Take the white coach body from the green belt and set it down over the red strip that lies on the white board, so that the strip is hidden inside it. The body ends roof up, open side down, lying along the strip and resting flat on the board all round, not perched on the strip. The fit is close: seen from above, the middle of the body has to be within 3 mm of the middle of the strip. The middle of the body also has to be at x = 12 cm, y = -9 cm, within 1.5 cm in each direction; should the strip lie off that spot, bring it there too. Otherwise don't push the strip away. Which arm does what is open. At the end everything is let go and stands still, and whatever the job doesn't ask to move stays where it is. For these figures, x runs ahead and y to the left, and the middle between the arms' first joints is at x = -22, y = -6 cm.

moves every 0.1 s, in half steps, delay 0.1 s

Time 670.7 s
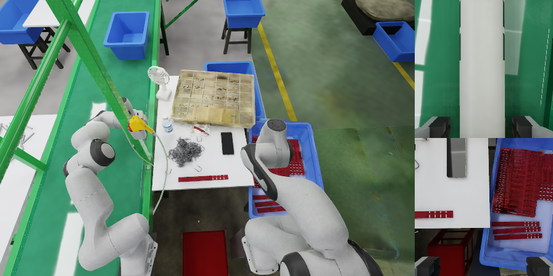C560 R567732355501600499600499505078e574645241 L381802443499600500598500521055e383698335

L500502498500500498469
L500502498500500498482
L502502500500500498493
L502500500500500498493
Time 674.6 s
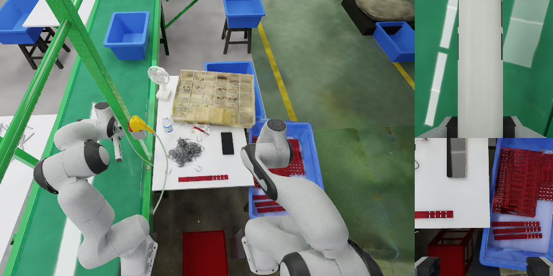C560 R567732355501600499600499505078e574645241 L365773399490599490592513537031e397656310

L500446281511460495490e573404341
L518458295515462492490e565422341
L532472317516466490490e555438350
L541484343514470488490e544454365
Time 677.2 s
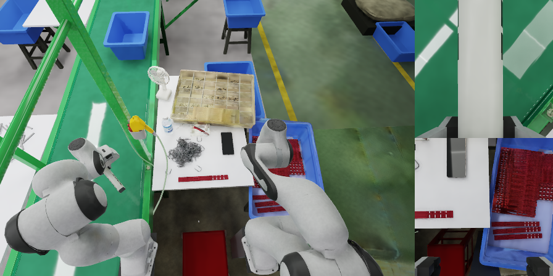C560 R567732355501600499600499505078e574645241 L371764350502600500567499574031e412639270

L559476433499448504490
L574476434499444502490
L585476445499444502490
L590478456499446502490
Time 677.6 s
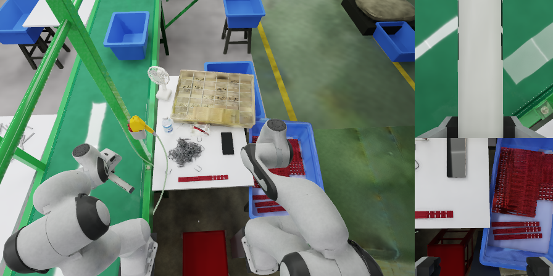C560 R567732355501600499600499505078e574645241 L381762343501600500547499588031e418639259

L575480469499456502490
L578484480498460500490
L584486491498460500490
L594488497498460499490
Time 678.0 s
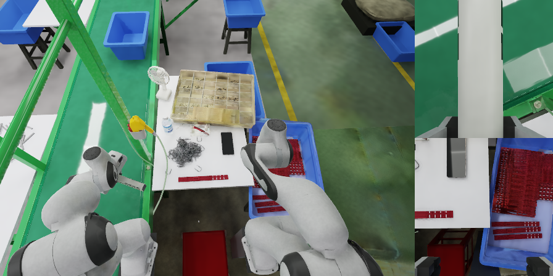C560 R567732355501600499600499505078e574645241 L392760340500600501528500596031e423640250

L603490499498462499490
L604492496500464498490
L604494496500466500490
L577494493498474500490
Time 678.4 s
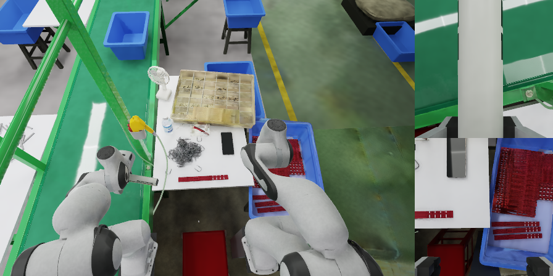C560 R567732355501600499600499505078e574645241 L407760341500600501512499599031e426641246

L576496491498478500490
L580498488498480499490
L592498487498480499490
L575498487498484499490
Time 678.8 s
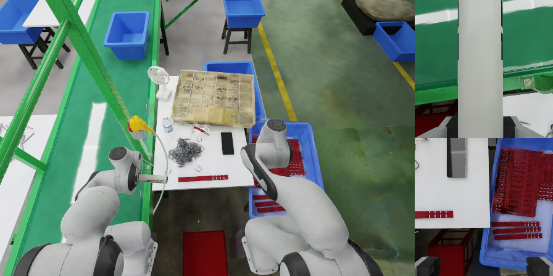C560 R567732355501600499600499505078e574645241 L419760340500600501503499600031e427642243

L579500484498486499490
L582502481498488499490
L592504479498488499490
L574502481498490500490
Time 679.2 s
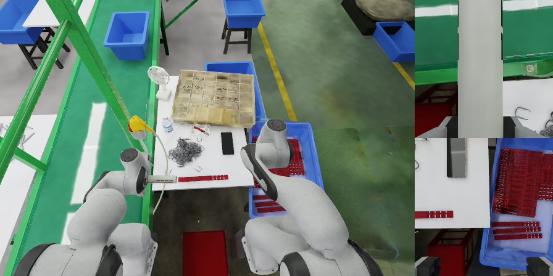C560 R567732355501600499600499505078e574645241 L430760338500600501499499600031e427642241

L576504483498492500490
L580508482498492500490
L592510481498492499490
L577510487498494499490
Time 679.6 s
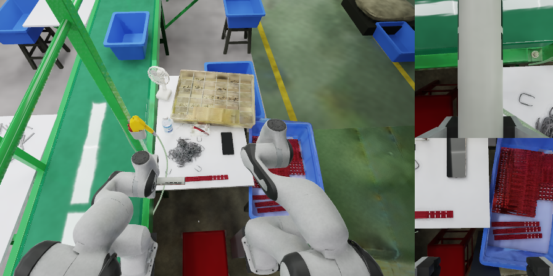C560 R567732355501600499600499505078e574645241 L441761335499600501497499600031e427643240

L582514491498494499490
L588518496498494499490
L602524497497494497490
L586522499495496497490
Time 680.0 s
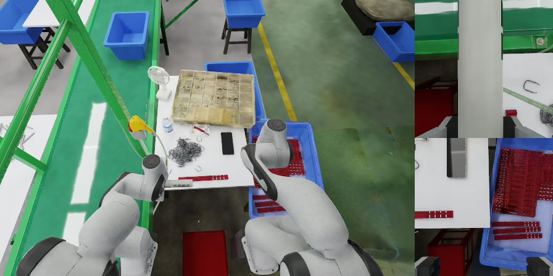C560 R567732355501600499600499505078e574645241 L451763333498600502496498600031e427642241

L591528500495496495490e523484573
L596532503495494495490e528484584
L606538502495494495490
L586532505493494498490
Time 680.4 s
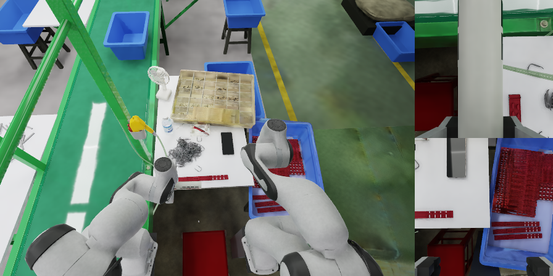C560 R567732355501600499600499505078e574645241 L462766332498600503496497600031e429641246

L587538509493494496490
L588544515493494496490
L597552517493496498490
L582546514493496496490
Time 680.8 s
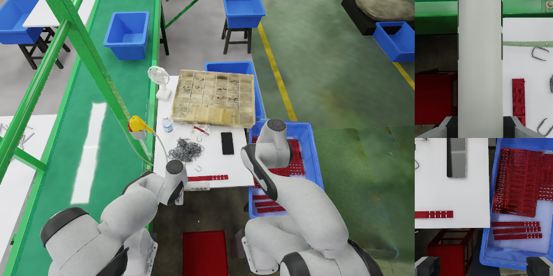C560 R567732355501600499600499505078e574645241 L472770332497600503495497600031e432640257

L581554519492496494490
L580562523492496494490
L581570525492494494490
L575562520489494490490
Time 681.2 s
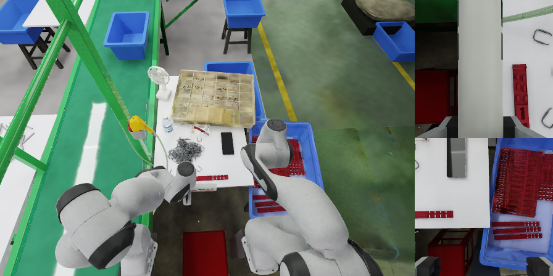C560 R567732355501600499600499505078e574645241 L481777333495600505497495600031e433640273

L568562522487492489490
L553558524487492491490
L544554526492494492490
L540550521492494494490
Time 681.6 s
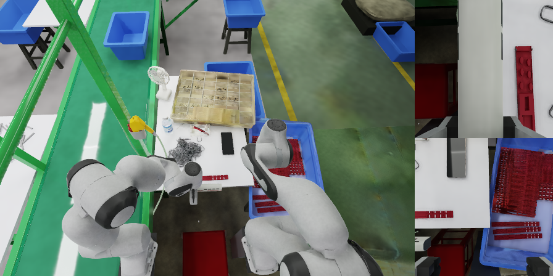C560 R567732355501600499600499505078e574645241 L487784336498600502496498600031e431644291

L535544518495494495490
L531538517495496497490
L527532516495496497490
L525530516
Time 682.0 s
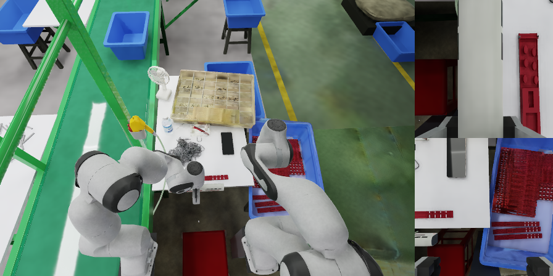C560 R567732355501600499600499505078e574645241 L490788337499600501495499600031e431647299

L523530517
L521530517
L518526516
L516522513
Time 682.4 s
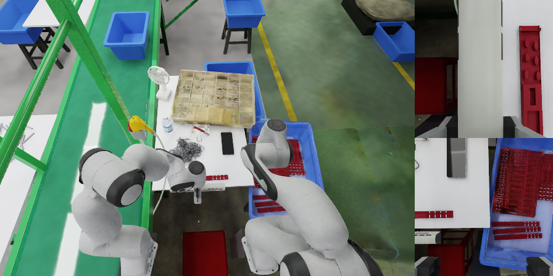C560 R567732355501600499600499505078e574645241 L491790337499600500495500600031e432649302

L514518513
L511514512
L511514512
L511512510
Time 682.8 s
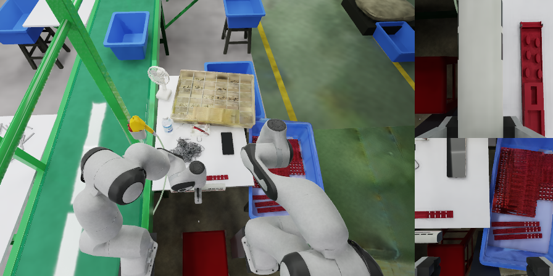C560 R567732355501600499600499505078e574645241 L492791338499600500495500600031e432650304

L508512508
L508510506
L505506503
hold
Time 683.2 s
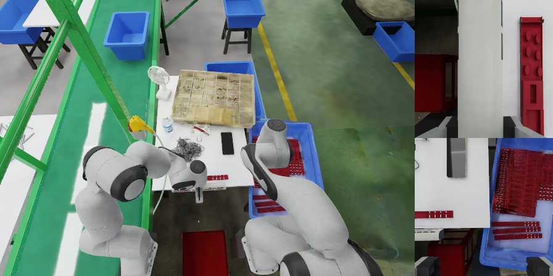C560 R567732355501600499600499505078e574645241 L493792339500600499494501600031e433651306

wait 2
L498496500
L498496500
L496496501
L496496501
L496496501
L496496501
L496496501
L496496501
L496496501
L496496499
L498498499
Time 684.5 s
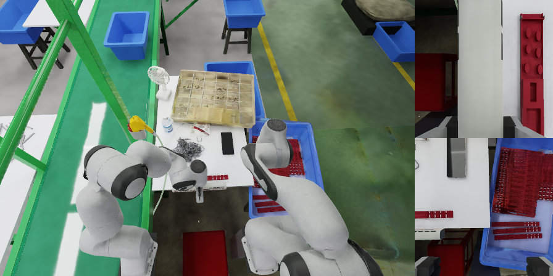C560 R567732355501600499600499505078e574645241 L494792339500600499493501600031e433651307

L497500497
L497500497
L497502497
L497500497
hold
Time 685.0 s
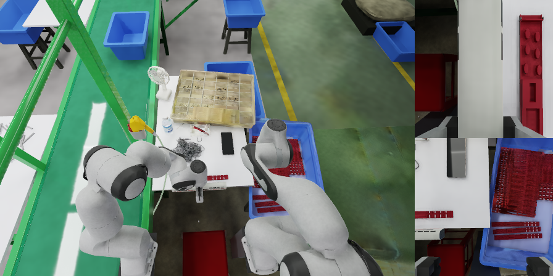C560 R567732355501600499600499505078e574645241 L493792339500600499494501600031e433651307

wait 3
L507502519496500501490
L512502538492500500490
L519506557485500500490
L525510568481500499490
L525514551483500496490
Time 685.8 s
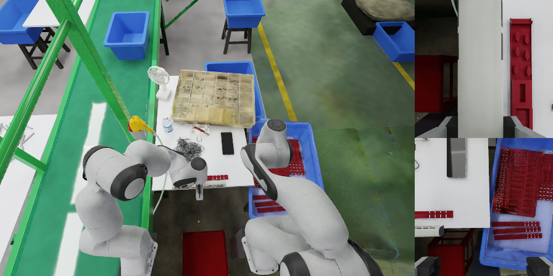C560 R567732355501600499600499505078e574645241 L493791345498600498493502600031e432652308

L530522546480500495490
L530524538480500495490
L530524538480500495490
L528520530484500496490
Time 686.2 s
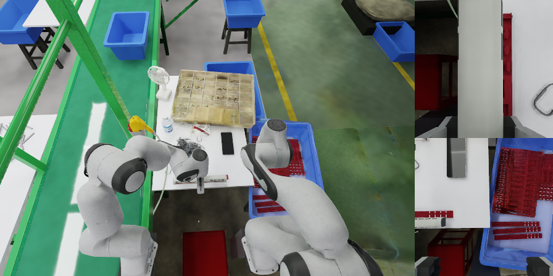C560 R567732355501600499600499505078e574645241 L495792351499600493493507600031e431655312

L525522525484500496490
L524522521486500495490
L521522519486500495490
L521522519486500495490
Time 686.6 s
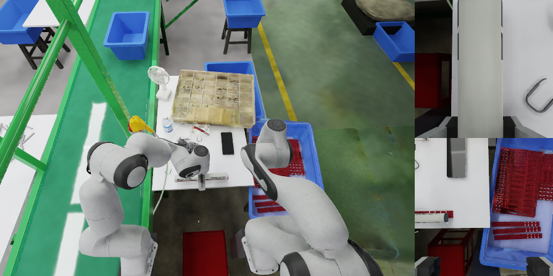C560 R567732355501600499600499505078e574645241 L496793354499600491494509599031e430657316

L520524522487500497490
L520524522487500497490
L517522518489500497490
L516520513491500496490
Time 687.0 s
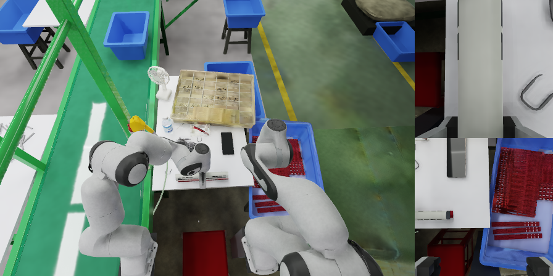C560 R567732355501600499600499505078e574645241 L497794356499599489494511599031e430659318

L513518509491500496490
L510516508491500496490
L510514506491500496490
L510514506491500498490
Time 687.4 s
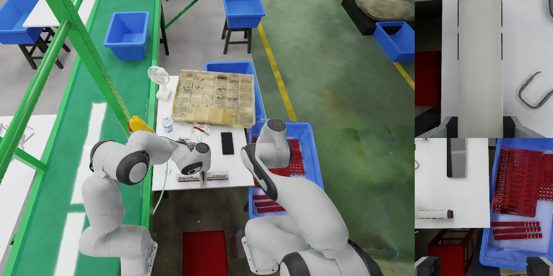C560 R567732355501600499600499505078e574645241 L498795357500599488494512599031e430661320

L508512506493500498490
L507510504
L504506501
hold
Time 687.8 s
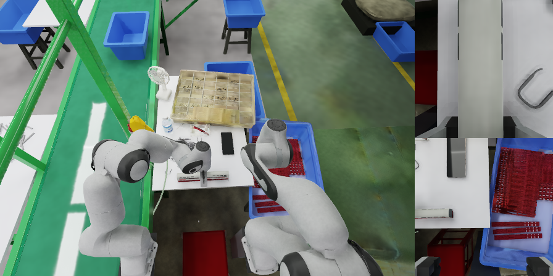C560 R567732355501600499600499505078e574645241 L499797358501599485494515599032e430662322

L501496498
L501494498
L500494498
L500494498
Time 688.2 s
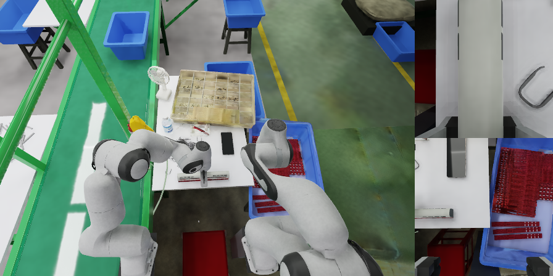C560 R567732355501600499600499505078e574645241 L499797358501599484494516599032e430663322

L498496499
L496496499
L496496499
L496496499
L498496499
L498496499
L498496499
L498496499
L497498497
L497500497
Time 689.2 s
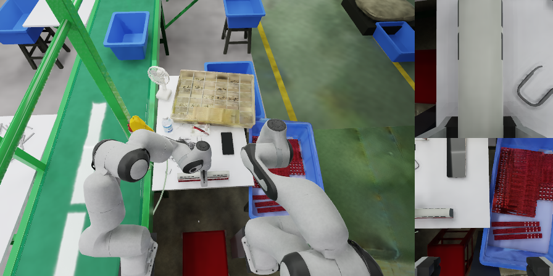C560 R567732355501600499600499505078e574645241 L499796358501599485494515599032e430663322

L499500496
hold
hold
hold
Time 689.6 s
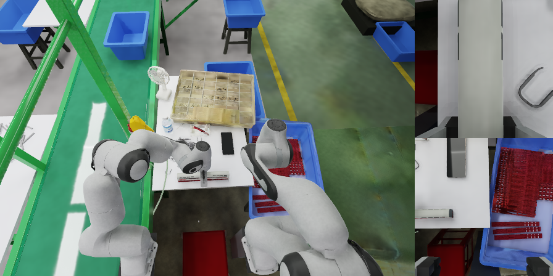C560 R567732355501600499600499505078e574645241 L499797357500599485494515599032e430662322

L502504500
L502508500
L502510500
L502512500
L502512500
L501512498
L501512498
L503512495
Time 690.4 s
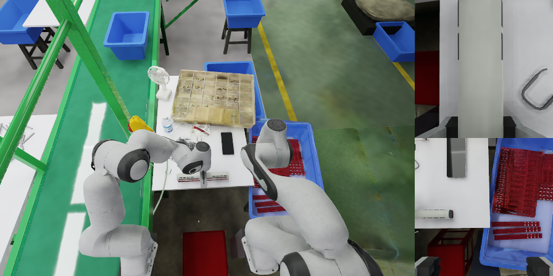C560 R567732355501600499600499505078e574645241 L498797357500599484494516599032e430662322

L503512495
L502514493
L500516494
L500516494
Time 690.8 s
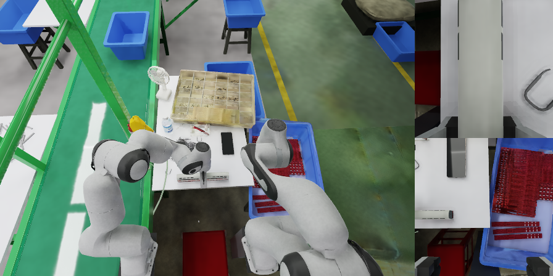C560 R567732355501600499600499505078e574645241 L498797356500599484494516599032e430662322

L499518494
L499520496
L499518496
L500518498
